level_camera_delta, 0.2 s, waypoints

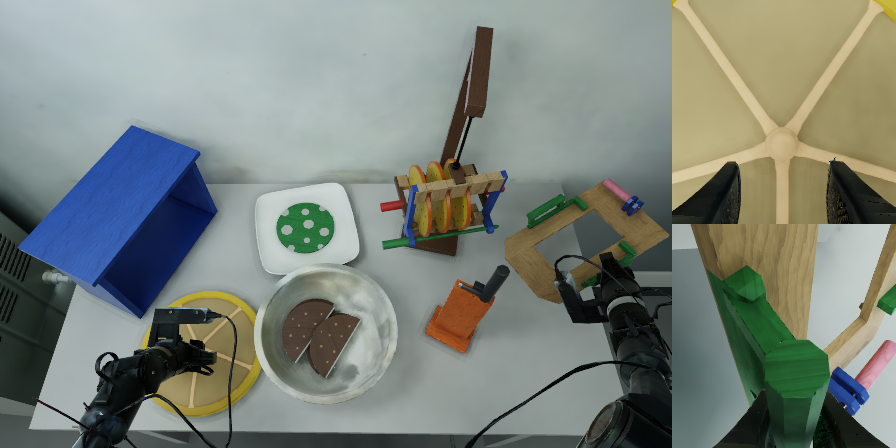R 506 784 361, 34 50 80, -45 -66 60, 15. L -298 857 236, 2 91 42, 100 0 -5, 35. Camera 944, -2 86 51, 100 2 0

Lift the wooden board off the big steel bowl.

R484519515503484506485 L500500500500500500501
